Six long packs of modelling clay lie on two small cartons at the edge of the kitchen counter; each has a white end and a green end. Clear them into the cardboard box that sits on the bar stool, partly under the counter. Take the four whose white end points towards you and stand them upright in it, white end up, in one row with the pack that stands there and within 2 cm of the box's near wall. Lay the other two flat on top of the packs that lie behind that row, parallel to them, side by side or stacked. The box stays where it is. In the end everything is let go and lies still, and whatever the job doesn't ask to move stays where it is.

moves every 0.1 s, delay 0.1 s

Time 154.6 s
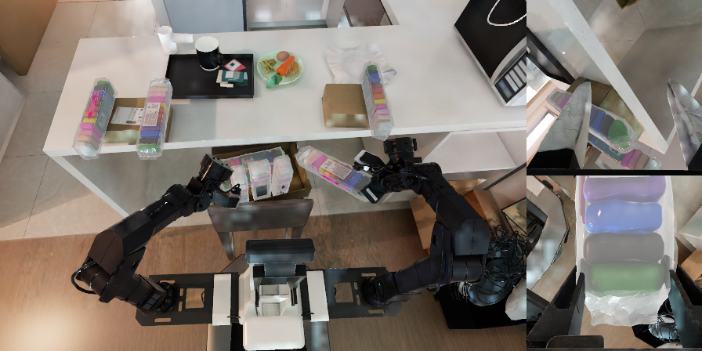C562 R578702349482593532569488572059 L453691352491574567471562428057

R496546528499492497490 L467487508504475475500
R491547534502490498490 L468487509504475475500
R483546541506487499490 L469487509504475475500
R479546544508486500490 L469487510505475475500
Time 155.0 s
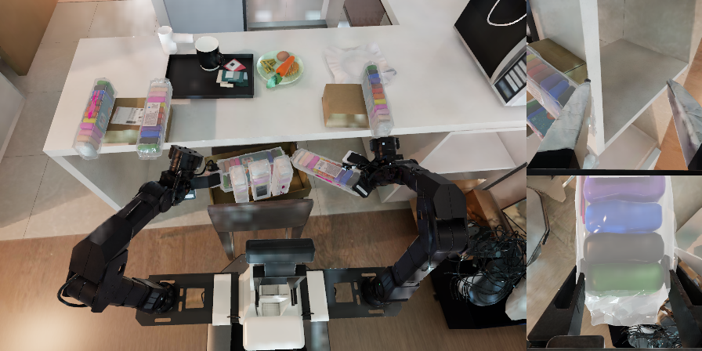C562 R574718367482591538556478580059 L440686355494572569528567432057

R474543546510484501490 L470487511506476475500
R471541546511483502490 L470487512506476475500
R468537542512482502490 L471487512506477475500
R467533540513481502490 L471486514506477474500
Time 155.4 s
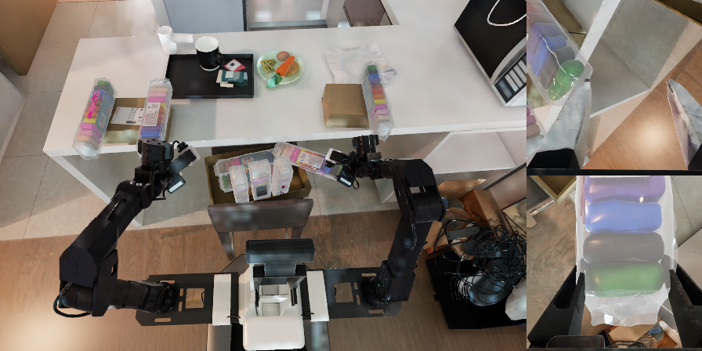C562 R563731385470582549536462585059 L429682360496569572571553454057

R464527536513481503490 L471486515506478474500
R463524533512481503490 L470486516507478474500
R462522526511480504490 L471488516507479475500
R462521521510480504490 L471490517506481475500
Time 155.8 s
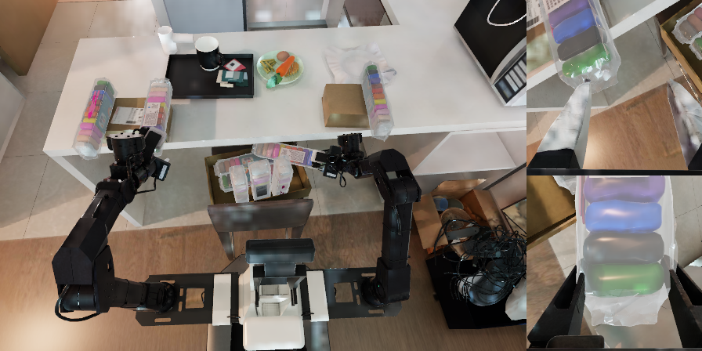C562 R548738398452570553515447583059 L418676365498562578596523484057

R463521515508481504490 L476491515505484479500
R464520511507481504490 L478492512504487484500
R466520507506482504490 L486495508503492489500
R468520504504484504490 L489496506502494493500
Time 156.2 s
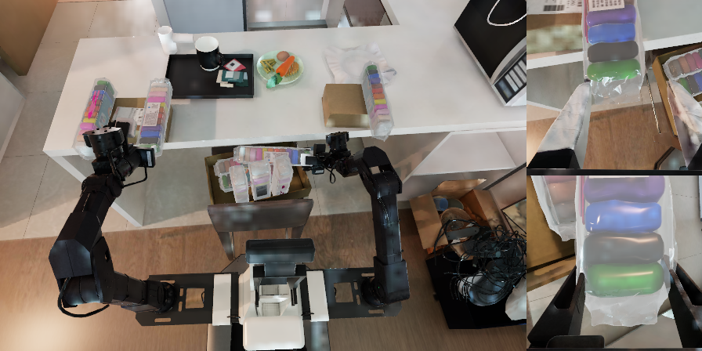C562 R536743402438562548499438578059 L411674369498558581600504500057

R471521500502484504490 L495498503501498496500
R473522497500485504490 L498498502
R481524494498488503490
R487524491497490501490
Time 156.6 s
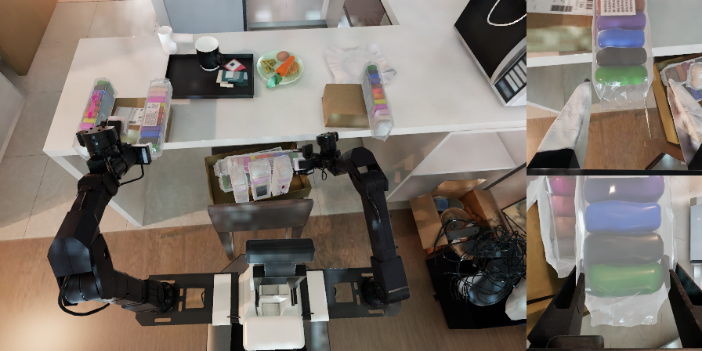C562 R526749403427557537487435575059 L410673370498558582600500502057

R494521494497495501490
R498516498
R500512498
R500510496
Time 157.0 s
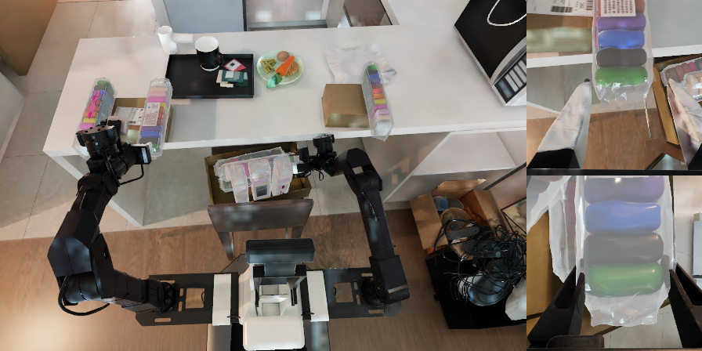C562 R525753402424556534484435574059 L410673370498558582600500502057

R500508496
R501507496
R501507496
R501507496
R500506496
R500505497
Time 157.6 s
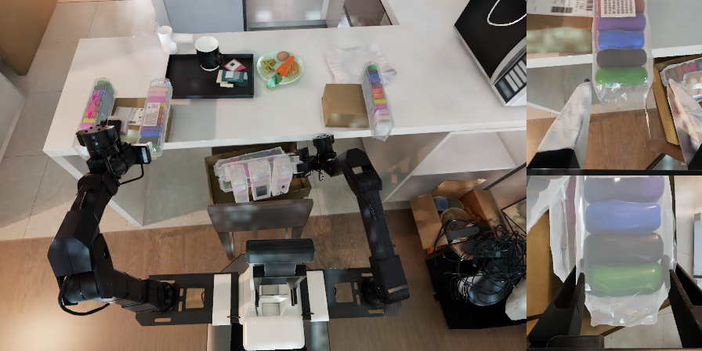C562 R525753402424556533485435575059 L410673370498558582600500502057

R501504497
R501503498
hold
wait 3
R500500499500500499528 L501502501500499500530
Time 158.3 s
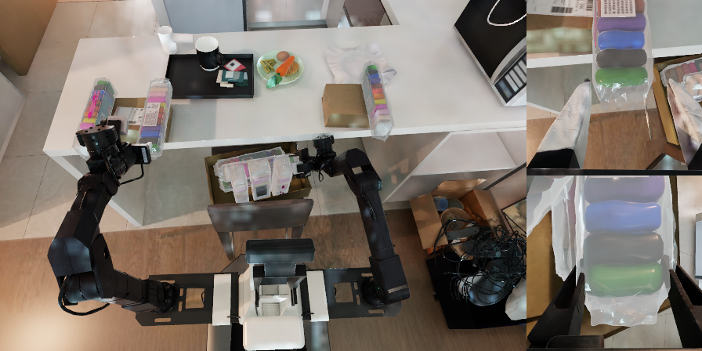C562 R525754402424556533485436575059 L410673370498558582600500502057

R500500499500500499528 L502503502499499500530
R500499500500501500522 L502508505499499500517
R499498501500501501505 L502514509
L502523515
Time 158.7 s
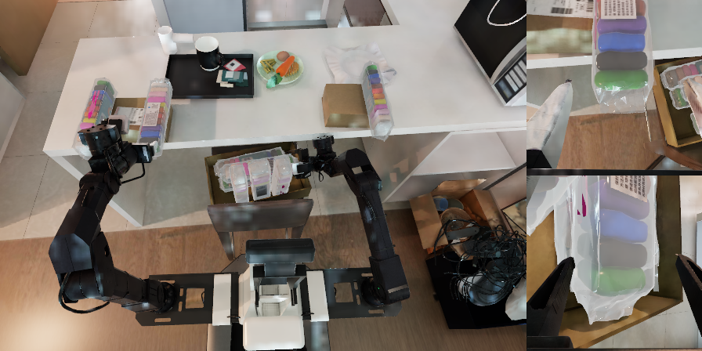C562 R525754402425557533484436575084 L410674372498557582600500503085

L502531519
L501534520
L501533519
L501524514
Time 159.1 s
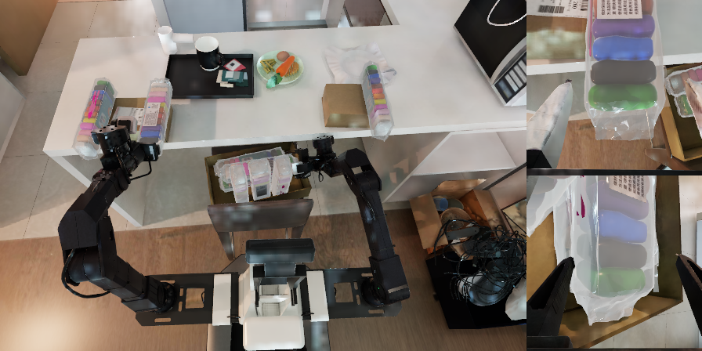C562 R525754402425557533485436575084 L410685380498557582600500503085

L502518509
L501509504
L501503501
hold
